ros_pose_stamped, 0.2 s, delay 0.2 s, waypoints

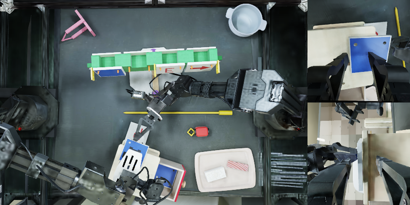R -86 62 108, -75 65 8, -7 4 -100, 36. L -159 82 130, 14 -5 -99, 92 -36 14, 35. Camera 4 -9 862, 4 1 -100, 0 -100 -1
right_pose: {position: {x: -0.0859, y: 0.0622, z: 0.1084}, orientation: {x: -0.620, y: -0.277, z: 0.310, w: 0.665}}
right_gripper: {position: 0.0358}
left_pose: {position: {x: -0.1592, y: 0.0819, z: 0.1300}, orientation: {x: 0.825, y: 0.561, z: 0.043, w: 0.058}}
left_gripper: {position: 0.0352}

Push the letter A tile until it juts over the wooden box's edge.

right_pose: {position: {x: -0.0977, y: 0.0641, z: 0.1084}, orientation: {x: -0.621, y: -0.276, z: 0.314, w: 0.663}}
right_gripper: {position: 0.0360}
left_pose: {position: {x: -0.1594, y: 0.0817, z: 0.1301}, orientation: {x: 0.826, y: 0.559, z: 0.043, w: 0.059}}
left_gripper: {position: 0.0343}
